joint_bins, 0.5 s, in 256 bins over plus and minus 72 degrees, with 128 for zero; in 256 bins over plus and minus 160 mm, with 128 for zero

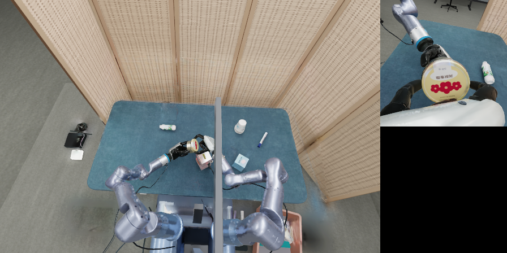R joints 63 -90 16 -101 -33 64 -6, 431 27 193, -2 87 -49, 98 11 15, 74, tips -1 85 131, -10 146 143, -21 78 98, -34 85 78, -49 82 68. L joints -45 -99 -5 -56 102 53 -124, 425 60 174, 1 -87 50, 85 -25 -46, 73, tips -11 79 134, 0 142 143, 12 80 93, 28 85 80, 45 83 72. Camera -24 42 1208, 50 2 -87, 7 -100 2

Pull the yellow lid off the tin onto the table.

126 134 128 124 127 126 129 134 128 128 128 128 128 128 128 128 128 128 128 128 128 128 128 128 128 128 128 128 128 128 139 128 128 128 128 128 128 128 128 128 128 128 128 128 128 128
